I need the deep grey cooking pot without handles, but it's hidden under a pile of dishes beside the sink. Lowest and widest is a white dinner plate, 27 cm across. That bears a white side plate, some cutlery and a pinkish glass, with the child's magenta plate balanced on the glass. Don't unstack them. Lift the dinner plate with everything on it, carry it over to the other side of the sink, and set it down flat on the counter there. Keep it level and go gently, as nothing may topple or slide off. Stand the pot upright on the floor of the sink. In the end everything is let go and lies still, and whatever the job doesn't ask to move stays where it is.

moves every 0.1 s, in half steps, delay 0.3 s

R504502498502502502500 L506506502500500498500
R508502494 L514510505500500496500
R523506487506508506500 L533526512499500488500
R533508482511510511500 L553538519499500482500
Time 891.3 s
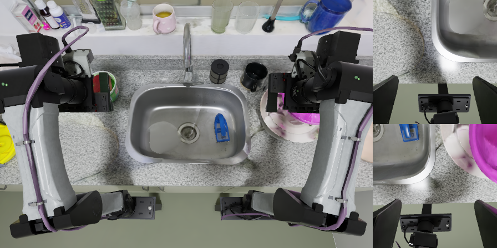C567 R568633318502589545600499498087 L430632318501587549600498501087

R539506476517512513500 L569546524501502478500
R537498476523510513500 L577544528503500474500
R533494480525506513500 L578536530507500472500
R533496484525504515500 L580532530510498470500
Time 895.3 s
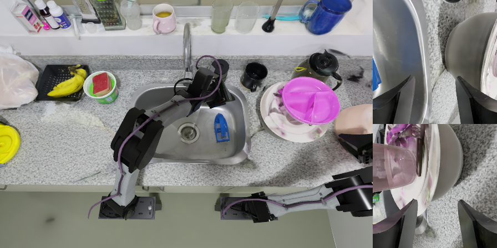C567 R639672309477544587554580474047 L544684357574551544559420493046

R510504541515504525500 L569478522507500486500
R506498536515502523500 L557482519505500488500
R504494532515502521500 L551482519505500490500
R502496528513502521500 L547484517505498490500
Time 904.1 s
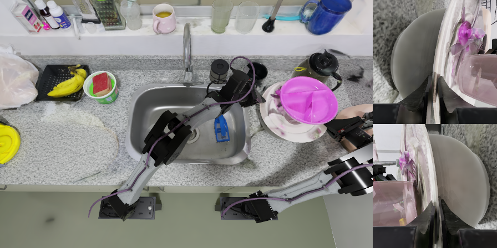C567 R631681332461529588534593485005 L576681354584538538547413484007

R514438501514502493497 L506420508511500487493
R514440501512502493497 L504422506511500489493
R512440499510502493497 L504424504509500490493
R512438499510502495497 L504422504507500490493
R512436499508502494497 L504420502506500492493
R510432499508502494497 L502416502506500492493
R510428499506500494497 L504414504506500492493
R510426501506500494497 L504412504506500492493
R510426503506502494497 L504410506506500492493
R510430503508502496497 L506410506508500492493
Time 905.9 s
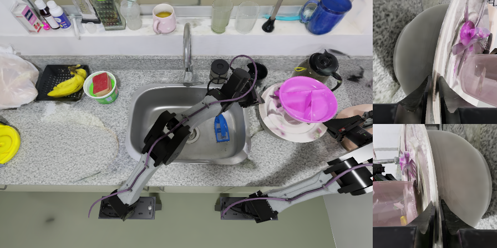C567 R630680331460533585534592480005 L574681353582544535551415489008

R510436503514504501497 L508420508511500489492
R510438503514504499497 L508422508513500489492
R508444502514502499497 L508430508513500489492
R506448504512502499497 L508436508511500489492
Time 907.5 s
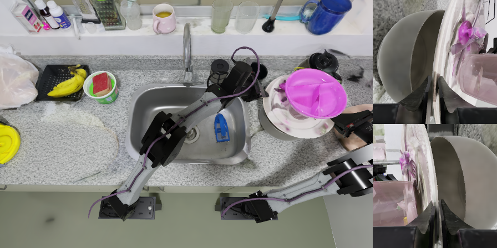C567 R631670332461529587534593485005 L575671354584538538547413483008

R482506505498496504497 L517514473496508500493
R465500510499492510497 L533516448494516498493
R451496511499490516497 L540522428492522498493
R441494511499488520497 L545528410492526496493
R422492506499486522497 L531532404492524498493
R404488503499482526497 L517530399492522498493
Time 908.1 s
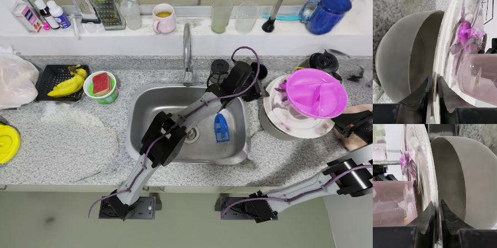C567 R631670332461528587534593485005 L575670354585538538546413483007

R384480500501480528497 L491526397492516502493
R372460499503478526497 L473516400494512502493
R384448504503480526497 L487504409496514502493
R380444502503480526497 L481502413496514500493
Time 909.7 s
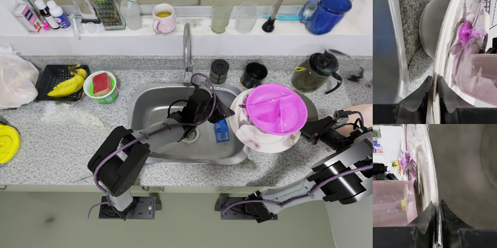C567 R598675324446530579537592490005 L539676336577539550548413495007

R375478485488482533497 L448526427490510501493
R379480483488484533497 L450528427488512501493
R379482483489482527497 L448524429488512499493
R381486484489482521497 L448522429488512497493
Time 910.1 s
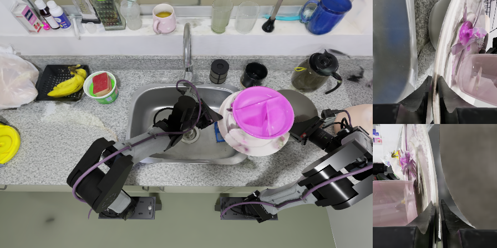C567 R586674322442530576538592493005 L527675331574539554548412498007

R387492484489482519497 L452522429488512497493
R389498486489482513497 L450520429486512495493
R392502488491482510497 L450518429486514495493
R400508489490482507497 L454520429484514495493
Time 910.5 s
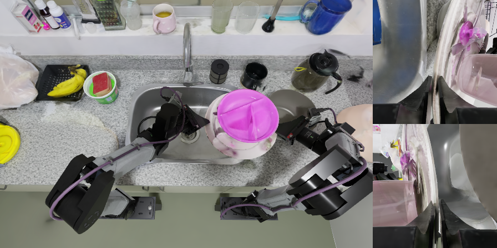C567 R572673321437530571539592496005 L512675325571539559547412501007

R402512493492482502497 L454512429486516493493
R402518499494482496497 L452508431488516491493
R410522499496484492497 L455506434490518491493
R412526505501486486497 L455504434493518490494
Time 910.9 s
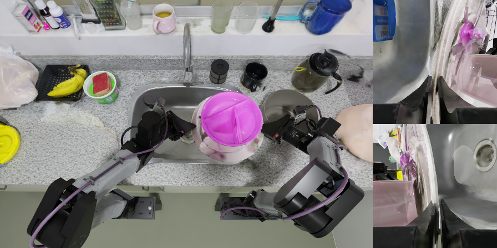C567 R561672320434531568541591499005 L501675321568538563545411505007

R413528511503488482497 L457500436495520486494
R419532514505490480497 L463498438495522486494
R419532520509492478497 L465500436493522486494
R419530524513492479497 L465502434493524486494
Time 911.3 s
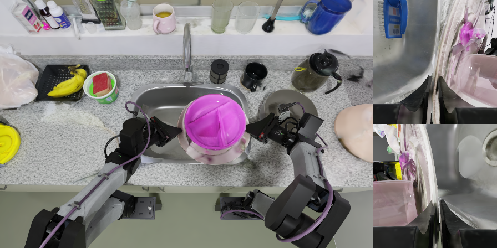C567 R547672320430533563542591500005 L488676317564537567543410509007

R425530526515494477497 L470506432493526484494
R422532528517494477497 L474506430493526482494
R420534530521494477497 L476506431493528480494
R424534532523496477497 L482504429495528478494
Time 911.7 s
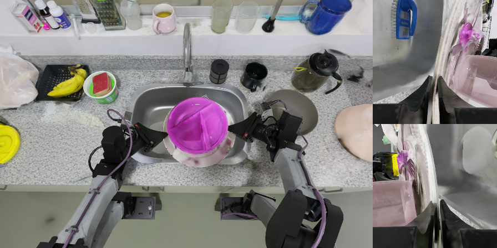C567 R532674319426535557545589503005 L473677312560536571539409513006

R424534534525496477497 L486500433495528474494
R428536534525496477496 L491498435496526470494
R442536533525498479496 L507496440494528470495
R448538531523498481496 L515492445494528468495
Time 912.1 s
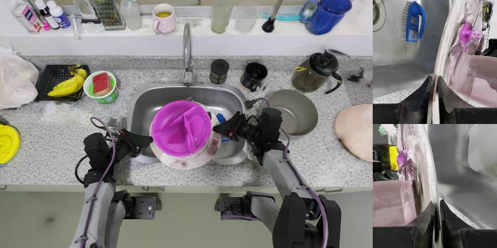C567 R521675319424536554546589505005 L463679309557535574538409515006

R454538530523500481496 L521486449494528466494
R454534530525498483496 L523480453496528464494
R464528530527500483496 L530472458498528464495
R466524530527500483496 L534468462498528462494
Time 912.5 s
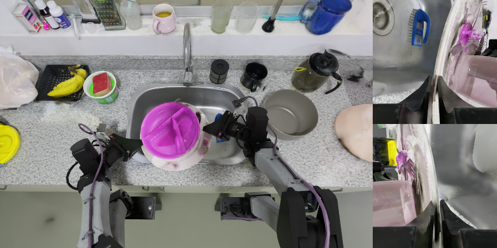C567 R512677320422536550546588508005 L455681307553534577536408516006

R468522528527500483496 L536464464498528460495
R468522528527500483496 L536466464498526460495
R468522528527500485496 L538464464498524458495
R472520529529500486496 L542462466498524458495
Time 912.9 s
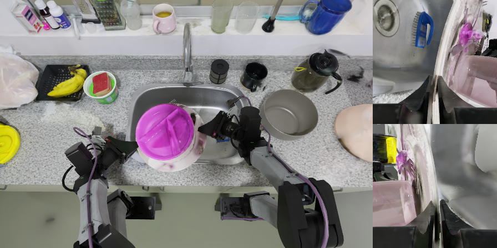C567 R508678320421537549547588509005 L451683306552535578536408517006

R472522529527500485496 L540462468496524456495
R471522526525498485496 L540464470494522456494
R473522525525498485496 L542462468494522454495
R477520525527498485496 L546460468496522456495
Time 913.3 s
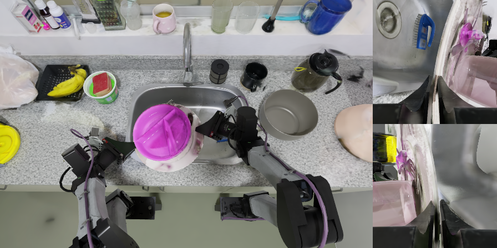C567 R506679320420536548546588510005 L449683306551534579536408517006

R479518525527500483496 L548460469496524456495
R481518525527500483496 L550460471496524456495
R481518525527500483496 L550458471496524456495
R483516525527500485496 L550460471496524454495
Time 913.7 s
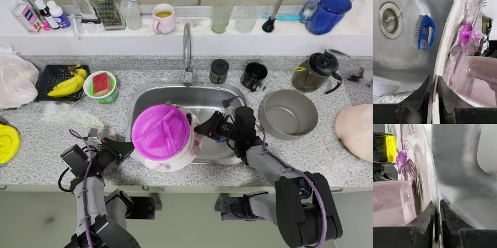C567 R505679320420537548546588510005 L448683305550534579536408517006

R483516525527500485496 L550460471496524454495
R483516525527500485496 L550460471496524456495
R477512527529500486496 L550460467496526454495
R470508528531500486496 L550460463496526454495
R458504534533500486496 L546462460497524452495
R450498537537498488496 L544462458499522452495
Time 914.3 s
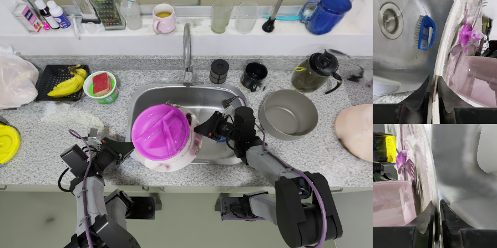C567 R505679320420537548546588509005 L447683305550534579536408517006

R434496543539498488496 L534464458499518448495
R419490548541498490496 L528464455499514444494
R403490549540496492496 L518464459499510440494
R393490550540496494496 L516462461499504438494
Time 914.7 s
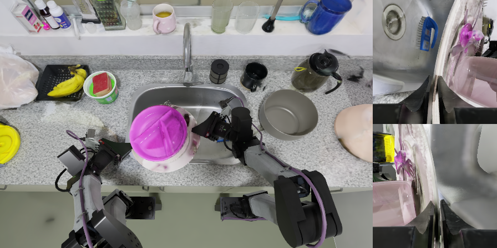C567 R502680320420538547547588509006 L445684305549535580537409518006

R387492548540494494496 L512458465501500436494
R381494546540492496496 L512454469504496432494
R383494544538492498496 L517448473504494428494
R381496544540492500496 L519446477506492428494
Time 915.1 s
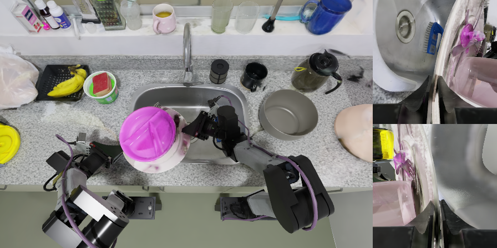C567 R492683321419540543549587510006 L435687303545538581536409522006

R380496540540492500496 L519444481506490426494
R380498538540492502496 L521444485506490424494
R376500533540492502496 L521444487506490422494
R374502531540492504496 L523444489504488420494
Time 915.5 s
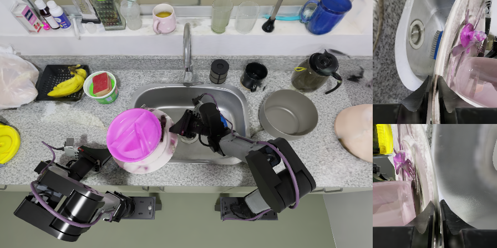C567 R479686322417542537549587512006 L423690301539539583535410525007

R374502527540492504495 L525442491504488420494
R373504523538490504495 L524444493504486418494
R369508519538490504495 L524446495504486416494
R369512515536490502495 L526448497504486416494
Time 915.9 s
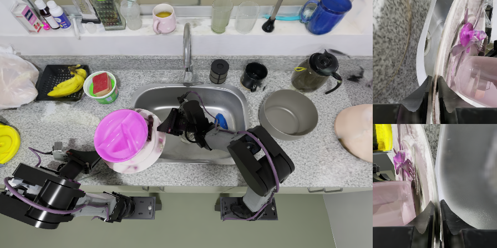C567 R464689324415542532548587515006 L410693300534538586535410526007

R367514511536490502495 L526448499507486414494
R365514507534488502495 L526450501507486414494
R366516503534488502495 L528452501509486412494
R364516499534488504495 L528452505509486412494
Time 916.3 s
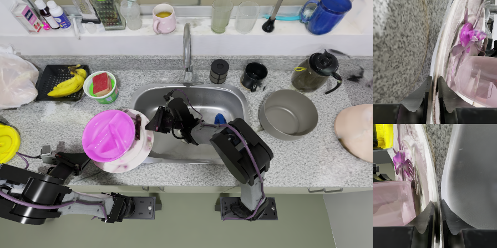C567 R451691327413541527546587518006 L399695299529538588534410527007

R362516493534486504495 L526452507511486414494
R364514491534486504495 L527450511513486415494
R361514485534484504495 L527450513513486415494
R361514481534484504495 L527452515515486415493
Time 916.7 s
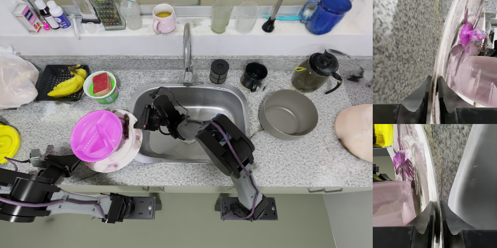C567 R440694329412541522545587520006 L389698298524538589533410529007

R363514477534484504495 L529454520517488415493
R365514473534484506495 L533456520518488417493
R373514469536484506495 L541460522520490419493
R378512467538484508495 L545462524520490421493
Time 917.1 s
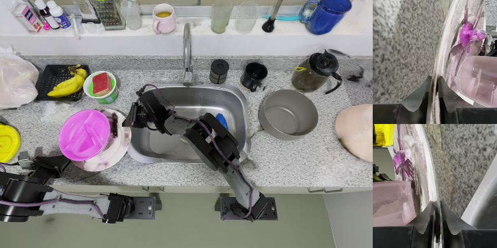C567 R427695331410541517544587523006 L378699298519538590532410531007

R390518464538486510495 L559470525522494419493
R398524460539488512495 L571478524522496419493
R410526457539490512495 L583482520522496419493
R418522456539490512495 L593480521522496417493
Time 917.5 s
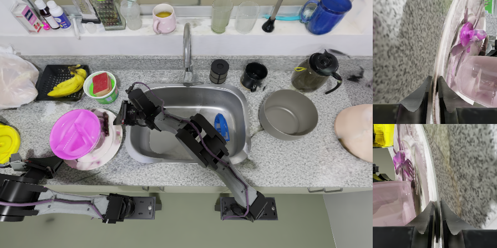C567 R416697334410541513543587525006 L369701298515538591530410532007

R422518456539490514495 L597474521522498417493
R424518456539490514495 L599474521522498417493
R424518454539490514495 L601476519520498419493
R424514454539490516495 L603472520520498421493
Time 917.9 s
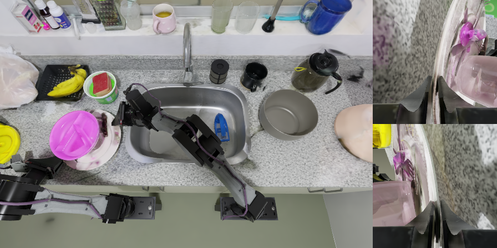C567 R414700334410542512544587525006 L367705298515538591530410533007

R424510454541490516495 L607474520516500423493
R424512454539490516495 L611482518514502425493
R426516452539490514495 L611482518512504431493
R428520452537490512495 L611482516508504434493
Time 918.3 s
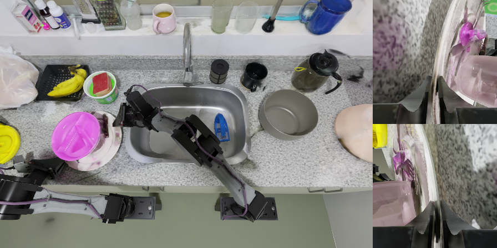C567 R414703334410542512544586524006 L367707298515538591529410533007

R431530450536492510495 L613484514505506438493
R435538448536492508495 L614486512501508442493
R439552447534492504495 L616490512499510444493
R443564445530492500495 L618492510497512444493
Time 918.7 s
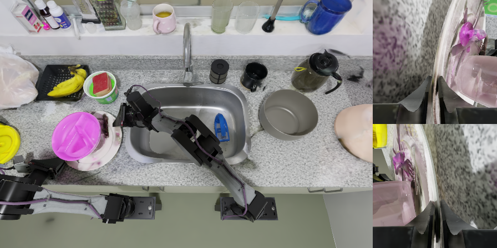C567 R414703334410542512544586525006 L367707298514537592530410532007

R449578447528492496495 L618498508493512446493
R455588448528494492495 L618502506491514447493
R455588446528494492495 L620504506491514447493
R459590452529496490494 L616508504491514445493
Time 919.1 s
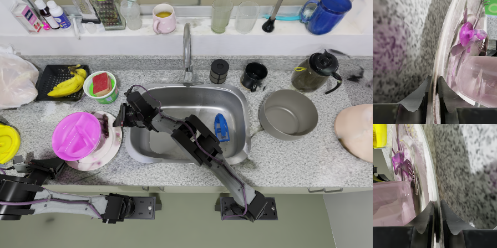C567 R414704334410542512544586525007 L367707298513538592532411533007

R462594454529496488494 L616512502491512447493
R466598456527498485494 L614514502491512447493
R470604458527498483494 L612516500489514449493
R472606462527500483494 L612518500489514449493
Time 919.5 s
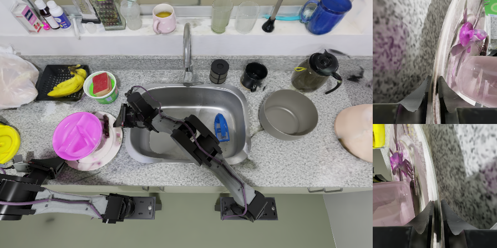C567 R414705334410543512544586524007 L367707298512540591534412534007

R474610465527500481494 L610520500489514449493
R478616467527500479494 L608522498487514451493
R478616467527502479494 L608522498487514451493
R478616467527500479494 L608522498487514451493
R478614467527500479494 L608524498489512449493
R478614467527500479494 L608524498489512449493
R478614467527500479494 L608522498489512449493
